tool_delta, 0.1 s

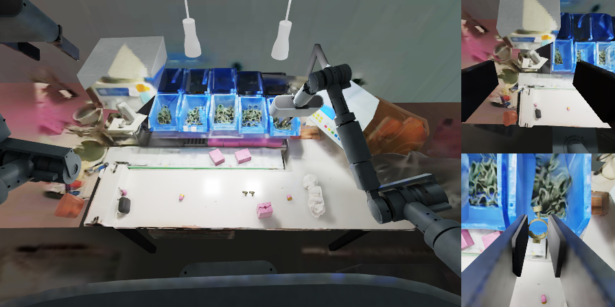R 214 627 613, -2 90 44, 100 0 4, 21. L -428 294 510, -2 82 57, 100 1 3, 88. Base. Head -2 54. Camera 853, 0 82 58, 100 0 0

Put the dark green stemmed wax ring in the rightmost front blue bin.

R538513518498509502489 L500500500500500500499 B500500500 E500500
